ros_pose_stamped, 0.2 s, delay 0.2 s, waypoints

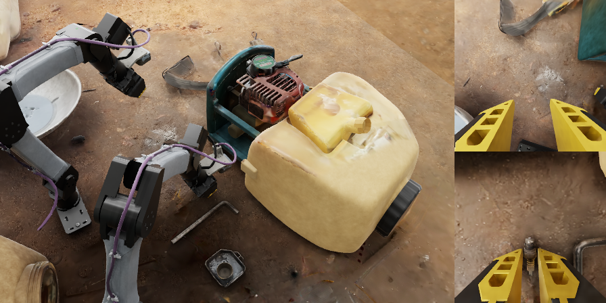R 355 55 13, 34 4 -94, 11 -99 0, 18. L 288 345 198, 38 15 -91, 34 -94 -1, 47. Camera 97 -489 986, 31 51 -80, 86 -52 0
right_pose: {position: {x: 0.3547, y: 0.0545, z: 0.0129}, orientation: {x: -0.984, y: -0.052, z: -0.171, w: 0.011}}
right_gripper: {position: 0.0176}
left_pose: {position: {x: 0.2875, y: 0.3447, z: 0.1983}, orientation: {x: -0.963, y: -0.170, z: -0.205, w: 0.039}}
left_gripper: {position: 0.0470}

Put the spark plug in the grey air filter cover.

right_pose: {position: {x: 0.3525, y: 0.0514, z: 0.0414}, orientation: {x: -0.985, y: -0.053, z: -0.166, w: 0.006}}
right_gripper: {position: 0.0000}
left_pose: {position: {x: 0.2876, y: 0.3443, z: 0.1978}, orientation: {x: -0.962, y: -0.173, z: -0.206, w: 0.039}}
left_gripper: {position: 0.0469}
